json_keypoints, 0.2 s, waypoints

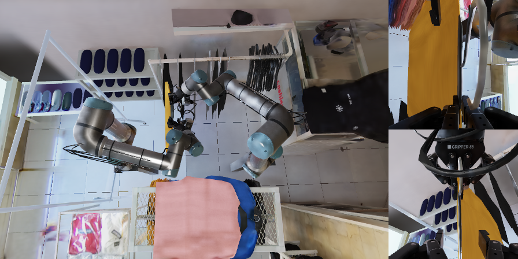R -194 -118 290, -71 -40 -57, 0 82 -58, 53. L -310 -132 271, 12 -57 -81, 0 -82 57, 7. Camera 200 -12 1492, -26 1 -96, 4 100 0
{"right": {"points": [-108.3, -69.2, 359.1, -193.9, -147.7, 311.5, -193.9, -87.9, 269.3]}, "left": {"points": [-323.9, -63.6, 369.1, -309.5, -142.9, 279.2, -309.5, -120.5, 263.6]}}

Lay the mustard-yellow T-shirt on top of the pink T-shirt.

{"right": {"points": [-92.0, -59.7, 373.0, -177.3, -138.1, 325.1, -177.3, -78.8, 283.2]}, "left": {"points": [-324.0, -63.4, 369.2, -309.6, -139.9, 277.3, -309.6, -123.5, 265.8]}}
